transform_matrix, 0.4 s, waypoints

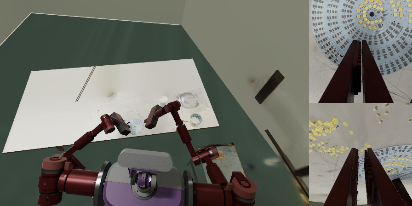R 506 64 28, 10 49 -87, -98 20 0, 6. L 450 189 18, 28 -33 -90, -77 -64 0, 0. Camera -92 -26 1171, 56 3 -83, 10 -99 3
right matrix: -0.173 -0.979 0.103 0.506 -0.849 0.201 0.488 0.064 -0.499 -0.003 -0.867 0.028; gripper: 0.006
left matrix: 0.579 -0.767 0.277 0.450 -0.693 -0.642 -0.328 0.189 0.429 -0.002 -0.903 0.018; gripper: 0.000

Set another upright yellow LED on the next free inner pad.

right matrix: -0.218 -0.967 0.130 0.515 -0.835 0.254 0.488 0.057 -0.505 -0.002 -0.863 0.026; gripper: 0.005
left matrix: 0.574 -0.767 0.285 0.450 -0.690 -0.641 -0.337 0.189 0.441 -0.003 -0.897 0.018
